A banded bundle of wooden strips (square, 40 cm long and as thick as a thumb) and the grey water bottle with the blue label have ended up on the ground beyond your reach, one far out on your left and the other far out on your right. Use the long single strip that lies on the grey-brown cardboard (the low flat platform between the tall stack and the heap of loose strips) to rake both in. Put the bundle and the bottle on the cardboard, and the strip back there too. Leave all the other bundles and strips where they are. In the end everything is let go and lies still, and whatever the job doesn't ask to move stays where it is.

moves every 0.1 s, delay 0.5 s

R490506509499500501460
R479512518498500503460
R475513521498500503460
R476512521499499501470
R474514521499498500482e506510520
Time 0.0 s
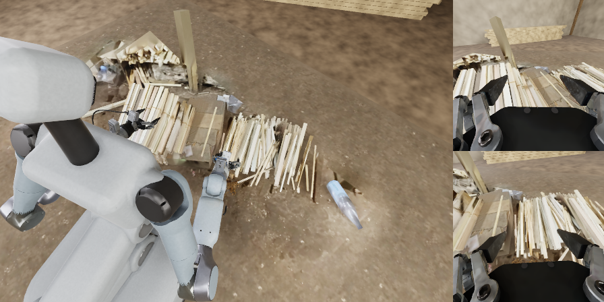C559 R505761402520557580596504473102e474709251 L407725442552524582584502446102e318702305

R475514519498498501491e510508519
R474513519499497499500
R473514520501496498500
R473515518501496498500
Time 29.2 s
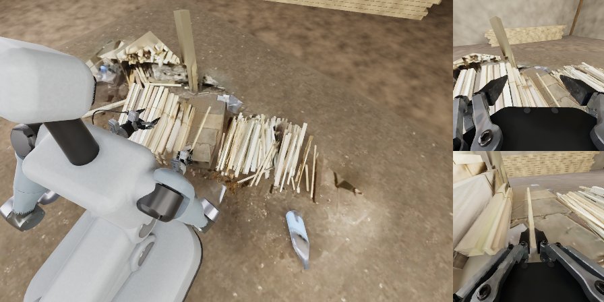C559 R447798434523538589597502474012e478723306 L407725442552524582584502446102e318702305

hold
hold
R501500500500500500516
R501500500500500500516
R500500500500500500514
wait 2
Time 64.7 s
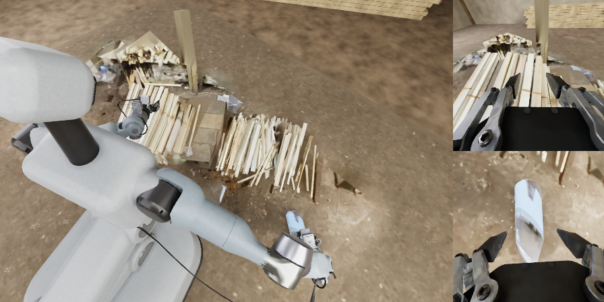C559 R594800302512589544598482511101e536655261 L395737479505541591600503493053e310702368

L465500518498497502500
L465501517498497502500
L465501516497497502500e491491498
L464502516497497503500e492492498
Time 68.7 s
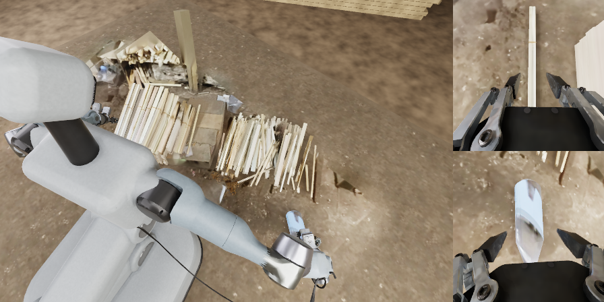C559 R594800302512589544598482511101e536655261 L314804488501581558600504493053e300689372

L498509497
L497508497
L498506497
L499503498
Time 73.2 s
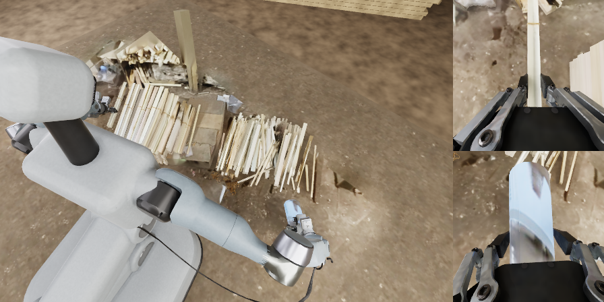C559 R589798320505588548599489510081e537656263 L316788501500580560600504494021e300686378

R493497511501500502490 L511473510503499501490
R491495515 L515464515504499501490
R494496510501500501490 L511474510
R494496511501501501490 L512474510503500500490e496487507
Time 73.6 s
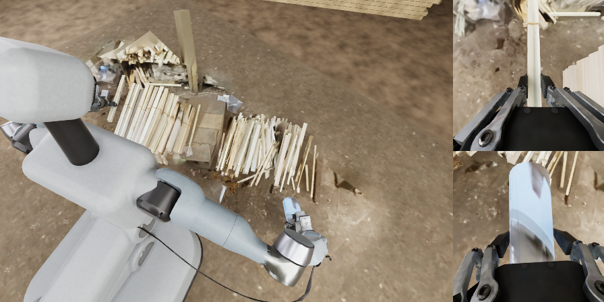C559 R587796323504587549599490509081e537654263 L318777506498578562600505497021e298682379

R493496512501501502490 L511471510503499500490e496485508
R491495516 L515464513504499501490
R493497511501500501490 L513477508
R494497511502501501490 L514476508502500500490
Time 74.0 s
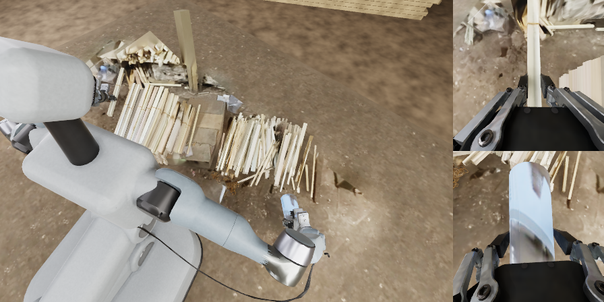C559 R584795327503587550599492509081e538653263 L322767510496576565600507499021e296679381

R493496512 L514471508503499500490e499489508
R491496514501501501490 L519463511504499500490e499487510
R493497511 L513476507
R494497511501500501490 L517478505502500500490
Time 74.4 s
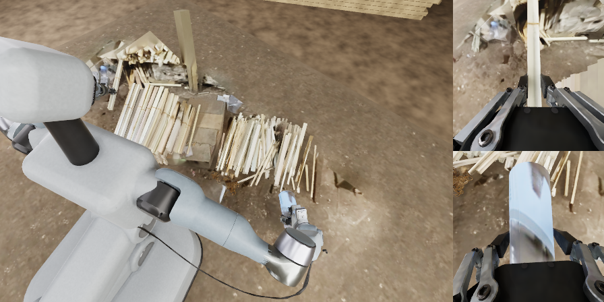C559 R581794331501586551599494508081e538652263 L326757513494573568600507501021e296675383

R493496512501501502490 L519475503502499500490
R492495515 L527467505503500499490e501491509
R494497511 L519477504e499487509
R493497511501500501490 L522484500501501499490
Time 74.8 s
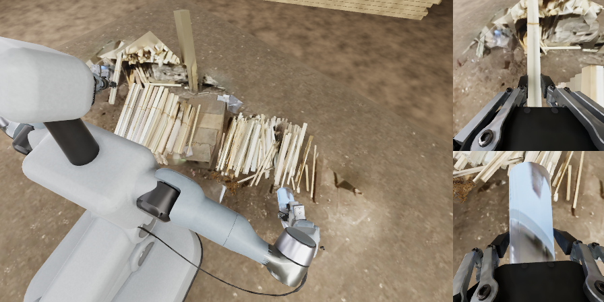C559 R578793336501585552600495506081e538651263 L330745516492571570600508504021e296673385

R492496513501501501490 L530489495
R491495516 L538487495500501497490
R490495516502501501490 L538491494500501497490e507500509
R489495516 L537494493500501497490e507499510
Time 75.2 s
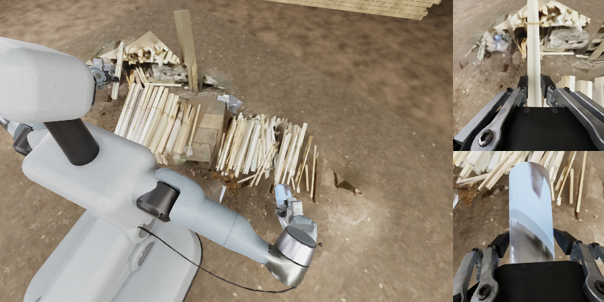C559 R575792340500585553600497505081e538651263 L337736517491570571600507505021e297672388

R490496514501501502490 L537497492499502498490
R490495516 L538498491498502498490
R490496516501500502490 L538499490498502498490
R489496517 L537499490499502497490e509502509
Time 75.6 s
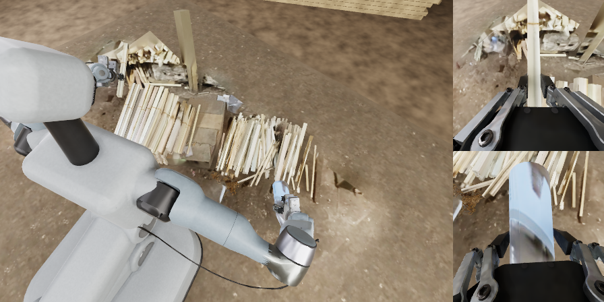C559 R572790345499584554600499504081e538651263 L350733515493570571600504505021e300673391

R489496516502501501490 L537501489499502498490e508499510
R488496517502501501490 L536501489499503499490
R487498515501501502490 L538501488498503498490
R488497516 L536502488498502498490
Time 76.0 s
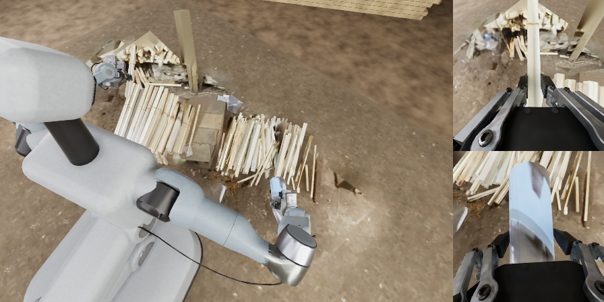C559 R569789350498584554600501503081e538651263 L362733512496572569600502504021e303675394

R489497516501501501490 L537502488498502498490
R488497516 L536503488498502498490e513503511
R488497516501501502490 L536502488498502498490e513501511
R488497516 L535502488
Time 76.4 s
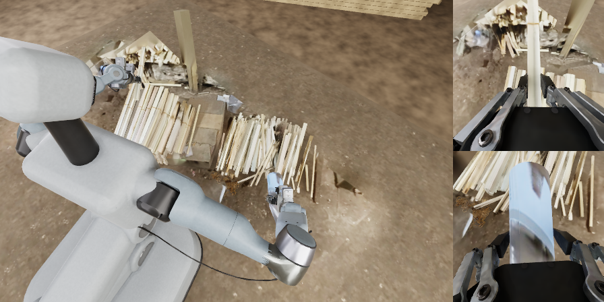C559 R564788356497583555600503501081e538652264 L378734506500574567600499501021e309677398

R489497516501501501490 L536504487499502498490
R488498516 L536505486498502498490
R487498516501501502490 L534506486498502499490e517504510
R488497516 L534506487498502499490e517502510
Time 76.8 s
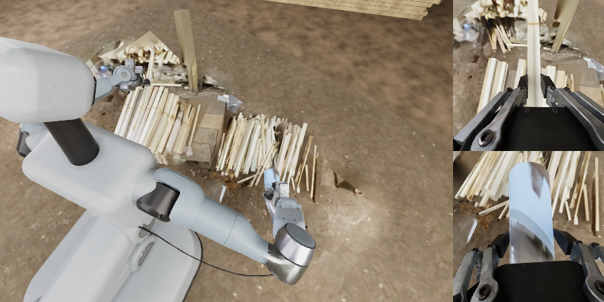C559 R560787361497583556600504500081e538653264 L391735502502576565600497500021e315681401

R489497515501501501490 L531509487
R488497516 L532511486498502500490
R487498515501501501490 L531513485498502500490
R487497516e497511499 L528514486498501500490
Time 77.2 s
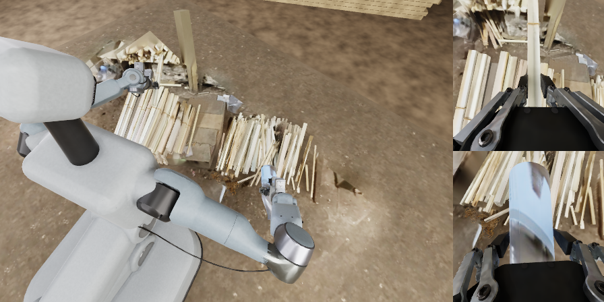C559 R556786366496583556600506498081e538654265 L403738496505578563600494498021e321684404

R487497516500501502490e497511499 L529516485e519505505
R487498515 L527517486499502501490e518504505
R489498515 L527517486
R488497515501501501490 L526518485499501501490
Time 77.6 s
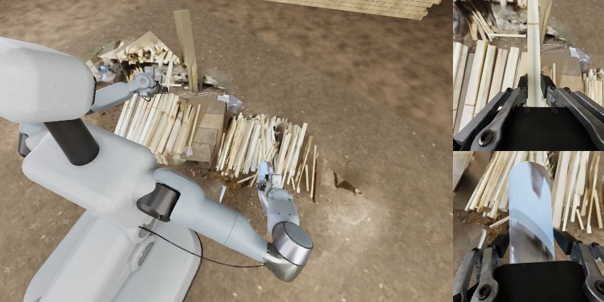C559 R551785372496582557600507497081e538657265 L417742490507579561600494496021e330687407

R488497515 L526519484498501500490
R488498515 L525521484498501501490
R487497516501501501490 L525522484499502501490
R488497516 L525521483
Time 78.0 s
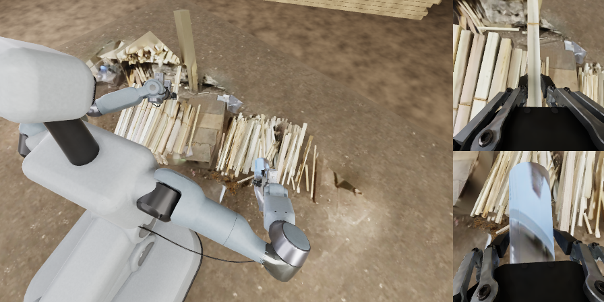C559 R547785376495583556599509496081e537660266 L427748485507580560600495495021e337690408

R487497515500501501490 L523521483499501500490
R488497515 L525522483499501500490
R487496516501500502490 L524522483499502501490
R488497515 L524522482
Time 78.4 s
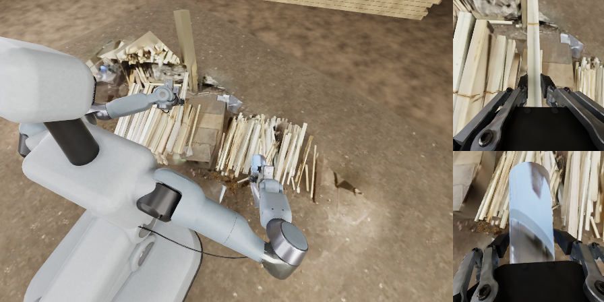C559 R542784382495582557599510494081e537664267 L439756478508581558600495493021e346695407

R488498515501501501490 L524522483499502500490
R488497515 L524522482
R486497515 L522523483500502500490
R487497515500501501490 L524524482
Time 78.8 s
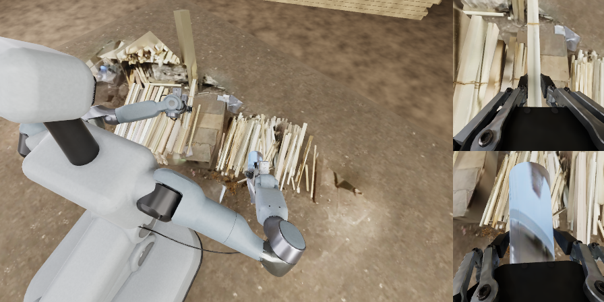C559 R537784387494582557599512493081e536667269 L448764471509582557600495491021e354698405

R487498515 L522524482500502501490
R489497514 L521524483
R490498513501500501490 L521525483500502500490
R491498512 L520525483500503500490
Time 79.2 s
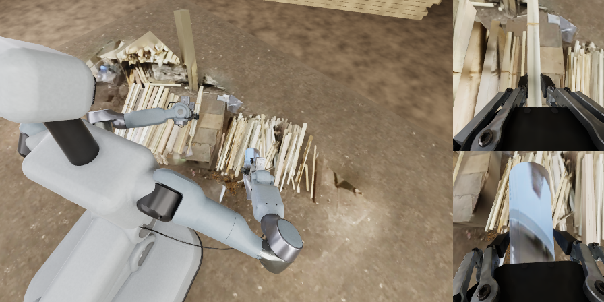C559 R533783392494582557599513492081e535670270 L457771465511582557599494489021e361701403

R493499510 L516528485
R495499508 L513528487500502500490
R495499506500501501490 L509526489
R496499505 L506521492
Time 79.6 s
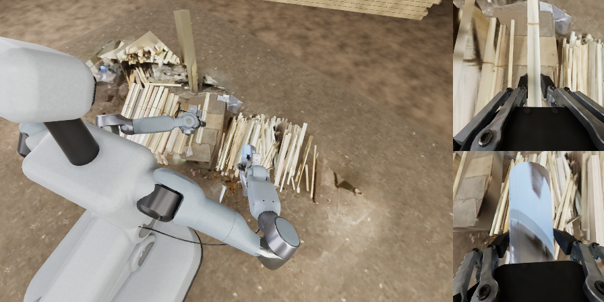C559 R529783397493582557599514492081e535674273 L466780458512582557599494487021e368704399

R498499504 L505512495
R498498504e503496505 L502511498
R498499503e504495505 L500511500e503498503
R499499503 L499512499e503497503
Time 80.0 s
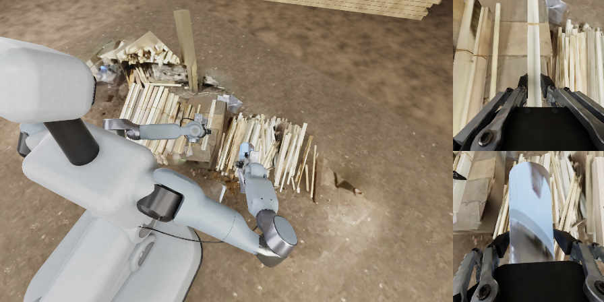C559 R526783399493582557598515491081e534676274 L472790453514581556599494484021e374706396

R499500502 L500508500
R499500502 L501507501
R498500502 L502507500
R498500502 L501508500
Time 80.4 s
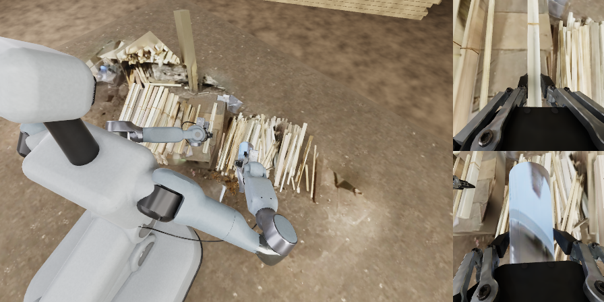C559 R525782400493582557598515490081e534676275 L473795452514582556599494485021e377707395

R498500502 L500508499
R498500502 L500505498
Re503497503 L501502499
Re503496502
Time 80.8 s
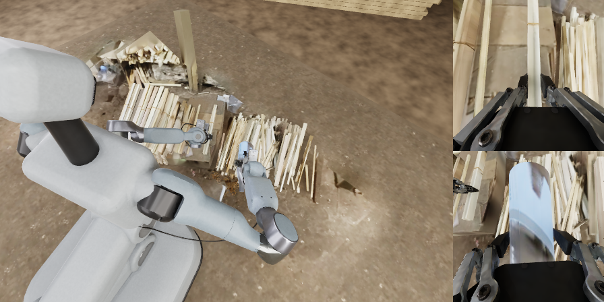C559 R525782401493582557598515490081e535675276 L473798452514582556599494484021e378707395

hold
hold
hold
hold
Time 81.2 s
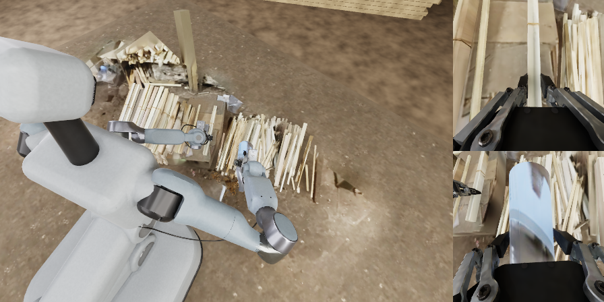C559 R524782401493582557598516490081e535676276 L473800452514582556599494485021e378707394

hold
hold
hold
L500500500501500500522
L500500500501500500522
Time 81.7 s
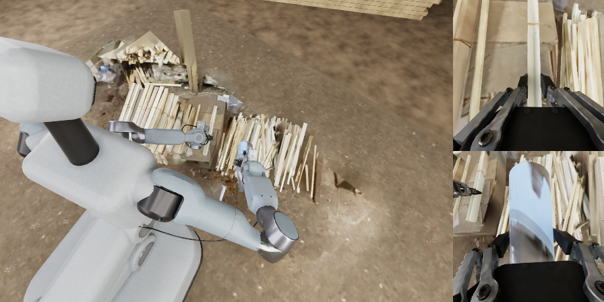C559 R525782401493582557598515491081e535675277 L473800452514582556599494484021e378707394

L500501499500500500520
L499501499500500500507
hold
hold
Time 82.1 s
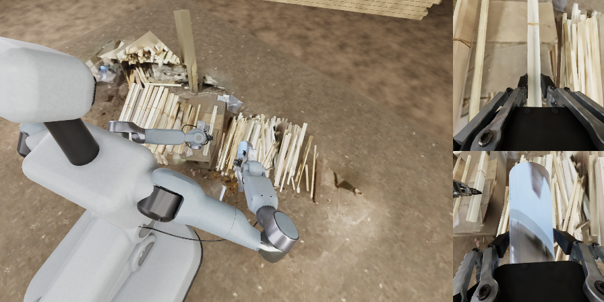C559 R525782401493582557598515491081e535675277 L473799452514581557599494484023e379707394

hold
hold
hold
hold
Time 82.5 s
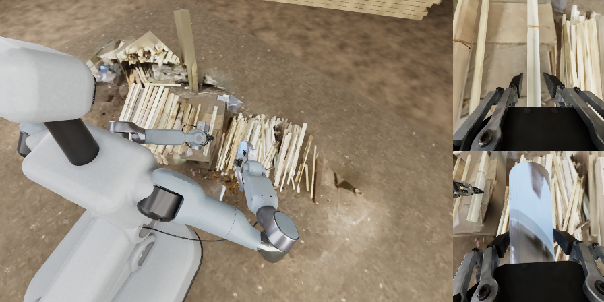C559 R525782401493582557598515491081e535675277 L473800452514581557599494484043e378707394

L500492498
L500483497
R490500511500501501490 L500475495500501499500
R480500522 L499469495
R473499527501500502490 L498468495500502499500
R475499525501501502490 L493468495501503498500
R477500524 L485468495502504499500
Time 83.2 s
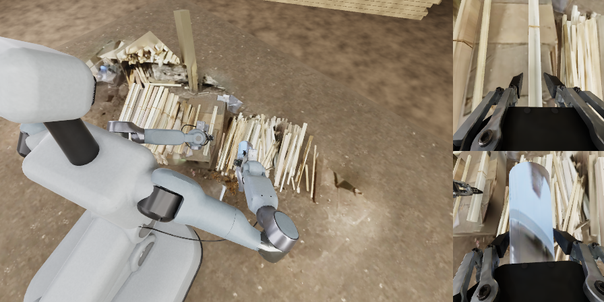C559 R524782402493582557598515490081e535677278 L472796451514581557599495484043e376707395

R476500525500501502490e497512523 L480469494502504499500
R484499517e501504518 L490478494501503499500
R485500516 L486480495501503499500
R481501519499500500490 L479477495502504500500
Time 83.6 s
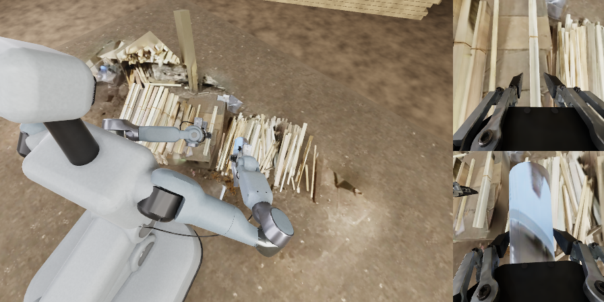C559 R517782410493581558598517489081e533681283 L470786449516581557598494482043e370706397

R473500524499500502490 L473474496502504500500
R483500517 L485481494501504499500
R484500517e499503521 L483482495501503499500
R480501520498501500490e498503527 L477480494502504499500
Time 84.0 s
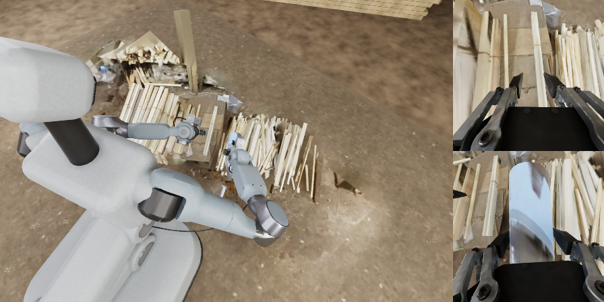C559 R510782418492581558598518487081e532686290 L463776448519579558597494477043e358703400

R473499526 L473477495503504500500
R473499526 L475476493503505500500
R475500524498500500490 L475476493502505499500
R474500523e492504532 L474477493502504499500
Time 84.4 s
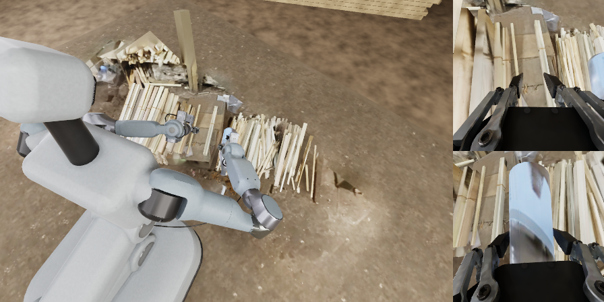C559 R502782425492582557597519486081e529691298 L454768447522578559596494472043e346700401

R473498525499500501490e493500534 L474476493502504500500e467486493
R475499524498500499490 L474476492503504500500e467485491
R474498524 L474476493503503499500
R473498524498500500490 L475477491502504500500
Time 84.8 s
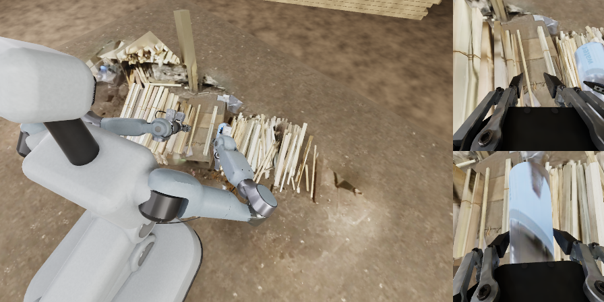C559 R491782435491583555597519486081e526693309 L442760445525575561594496467043e333695401

R474500523497500500490e488495537 L475475492502504500500
R474498523497499499490e489491539 L475476492502503500500
R476499524497499497490 L477479492503503501500
R473501524497499498490 L480481492502503501500
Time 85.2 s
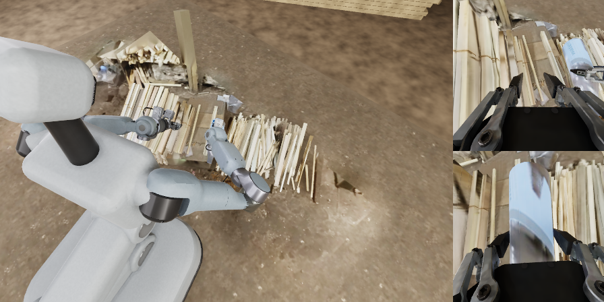C559 R479781446491584553597519485081e521695323 L429750442528573562592497461043e318686399

R472502522497499499490e481493535 L482483493502502501500
R479511518497499499490e483490533 L487486495
R486516515497499497490 L493491496
R488519510497500498490 L495494498501501500500
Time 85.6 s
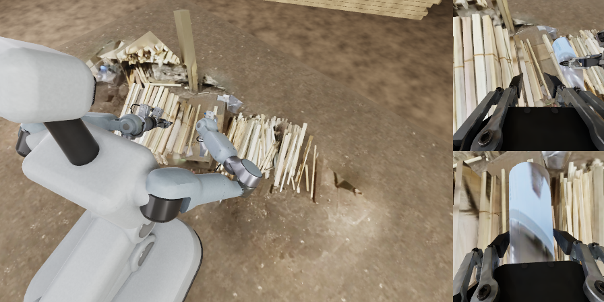C559 R470781454492586550597518484081e515694335 L420742440530571564591500458043e308678397

R490514507497500499490 L496496499
R497513504e495491514 L498498499
R500513501e500489512
R503512500
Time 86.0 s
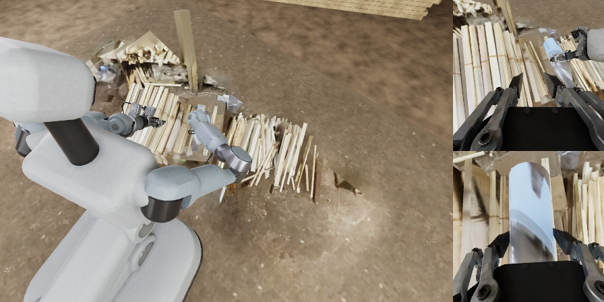C559 R459785462493588546598516485081e507693348 L414737438530570565590502456043e302671395

R500510500
R499508500
R499508500
R499508499e499494507
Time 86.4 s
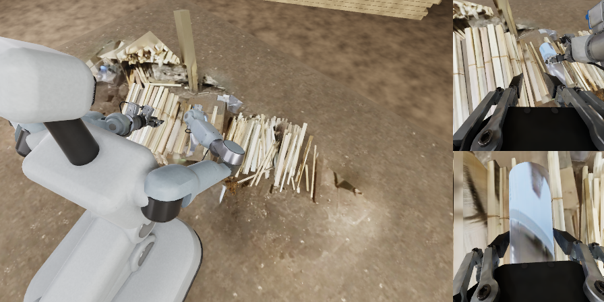C559 R458790463494589545598515485081e503692352 L413736438531570565590502456043e301670394

R498508500e499493508
R500505501
R500502500
hold
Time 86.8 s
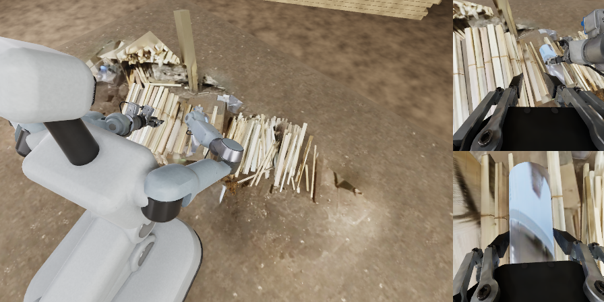C559 R458793463494589544598514485081e503690354 L413736438531570565590502456043e301670394

hold
hold
R499501500500500500520
R499501500500500500520
